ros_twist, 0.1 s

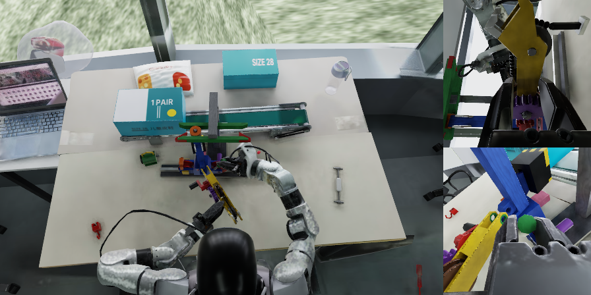R 379 12 129, 37 86 -34, 77 -49 -41, 16. L 238 16 125, 70 -71 -2, -5 -3 -100, 24. Camera -30 8 1063, 45 0 -90, -3 -100 -2

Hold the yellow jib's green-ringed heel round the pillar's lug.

right_twist: {linear: {x: 0.000, y: 0.000, z: 0.000}, angular: {x: 0.00, y: 0.00, z: 0.00}}
right_gripper: {position: 0.000}
left_twist: {linear: {x: 0.000, y: 0.011, z: -0.005}, angular: {x: 0.00, y: 0.00, z: 0.00}}
left_gripper: {position: 0.000}
